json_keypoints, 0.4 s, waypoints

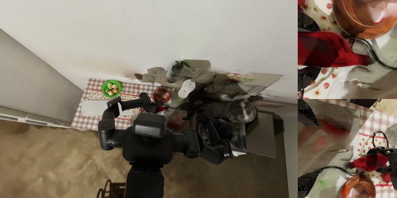R 274 -296 156, -2 34 -94, 100 4 0, 105. L 312 -41 17, 11 -24 -97, -91 -42 0, 70. Camera -3 5 1350, 31 2 -95, 8 -100 1
{"right": {"points": [276.5, -337.6, 268.6, 211.6, -299.0, 156.2, 336.7, -293.5, 155.7]}, "left": {"points": [299.4, -12.8, 132.5, 271.1, -60.0, 16.7, 353.3, -22.3, 16.5]}}

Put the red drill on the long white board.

{"right": {"points": [276.4, -337.6, 268.7, 211.6, -299.0, 156.3, 336.6, -293.5, 155.8]}, "left": {"points": [300.8, -3.1, 159.1, 291.5, -42.1, 43.3, 336.4, -21.1, 43.2]}}
